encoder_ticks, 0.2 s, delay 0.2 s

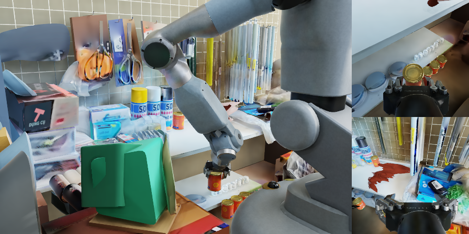R joints -111 76 71 137 17 -33 -40, 296 -317 186, 76 25 -60, 30 -95 -1, 104. L joints 1 -55 110 -95 -75 -20 -40, 331 86 -133, 54 -39 -74, -63 -77 -6, 55. Camera -462 875 394, 78 -58 -24, -60 -80 0
780,2917,2860,3602,2246,1672,1595,104,2062,1419,3296,972,1194,1816,1588,55

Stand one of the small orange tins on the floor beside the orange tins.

780,2917,2860,3602,2246,1672,1595,104,2136,1347,3267,1113,1163,1797,1631,45
